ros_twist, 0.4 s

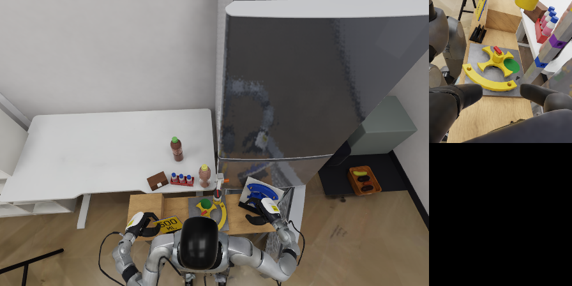R 218 -212 105, 9 84 -53, 97 6 25, 46, tips -18 92 191, -20 152 199, -18 100 111, -38 101 108, -57 105 101. L 143 224 71, 21 -83 -52, 93 34 -16, 5, tips 10 109 185, 11 130 189, 12 102 112, 31 108 109, 50 113 101. Camera -126 -32 1278, 53 0 -85, 4 -100 2

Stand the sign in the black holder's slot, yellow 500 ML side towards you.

right_twist: {linear: {x: 0.000, y: 0.000, z: 0.000}, angular: {x: 0.00, y: 0.00, z: 0.00}}
right_gripper: {position: 0.053}
right_thumb: {thumb_x: 0.000, thumb_y: 0.000, thumb_z: 0.000}
right_index: {index_x: 0.000, index_y: 0.000, index_z: 0.000}
right_middle: {middle_x: 0.000, middle_y: 0.000, middle_z: 0.000}
right_ring: {ring_x: 0.000, ring_y: 0.000, ring_z: 0.000}
right_little: {little_x: 0.000, little_y: 0.000, little_z: 0.000}
left_twist: {linear: {x: 0.006, y: -0.040, z: 0.013}, angular: {x: 0.39, y: -0.32, z: -0.41}}
left_gripper: {position: 0.000}
left_thumb: {thumb_x: 0.000, thumb_y: 0.000, thumb_z: 0.000}
left_index: {index_x: 0.000, index_y: 0.000, index_z: 0.000}
left_middle: {middle_x: 0.000, middle_y: 0.000, middle_z: 0.000}
left_ring: {ring_x: 0.000, ring_y: 0.000, ring_z: 0.000}
left_little: {little_x: 0.000, little_y: 0.000, little_z: 0.000}
